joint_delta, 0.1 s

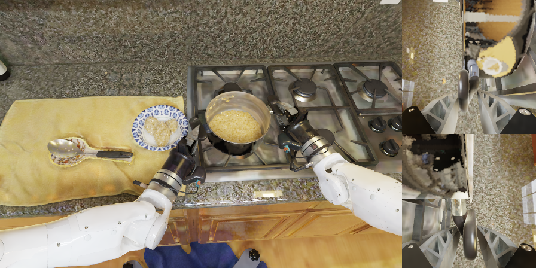R joints 27 -36 -73 -86 20 -7 -43, 656 -315 136, 94 33 -6, 6 2 100, 18. L joints -4 -53 33 -110 -17 37 34, 592 -54 131, 85 -52 -8, -7 4 -100, 22. Camera 171 -8 770, 54 -7 -84, -10 -99 2

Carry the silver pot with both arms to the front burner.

R543513488483497499527482 L475505492485492504481478
